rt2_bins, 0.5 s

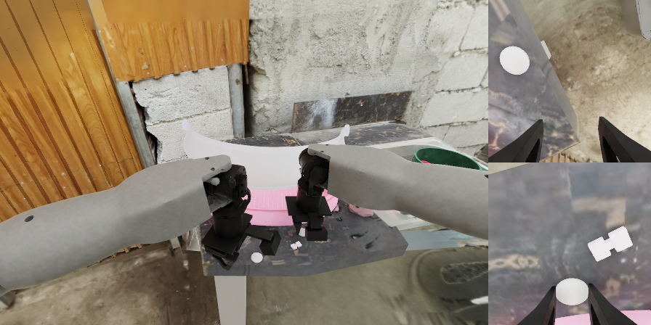R 605 -85 12, 1 0 -100, 0 100 0, 27. L 491 101 52, 0 0 -100, -93 37 0, 46. Base. Camera 150 57 508, 85 3 -53, 2 -100 -1

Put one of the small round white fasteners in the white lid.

0 116 135 132 132 129 117 210 128 128 128 128 128 128 119 128 128 128
